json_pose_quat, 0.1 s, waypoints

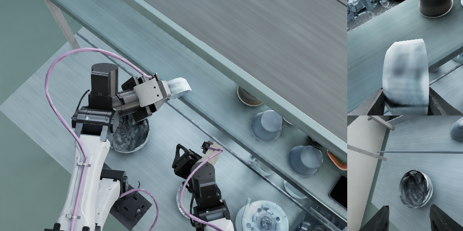R 216 112 364, 43 73 -53, 27 -67 -70, 39. L 270 240 514, 80 -29 -52, -46 -86 -23, 40. Camera 44 13 1305, 24 20 -95, 64 -77 0
{"right": {"position": [0.216, 0.112, 0.364], "rotation": [0.408, -0.874, -0.031, -0.263], "gripper": 0.039}, "left": {"position": [0.270, 0.240, 0.514], "rotation": [0.018, 0.832, -0.265, 0.488], "gripper": 0.040}}

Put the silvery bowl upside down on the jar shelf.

{"right": {"position": [0.208, 0.137, 0.334], "rotation": [0.349, -0.909, -0.019, -0.228], "gripper": 0.040}, "left": {"position": [0.289, 0.295, 0.544], "rotation": [-0.093, 0.788, -0.308, 0.525], "gripper": 0.025}}
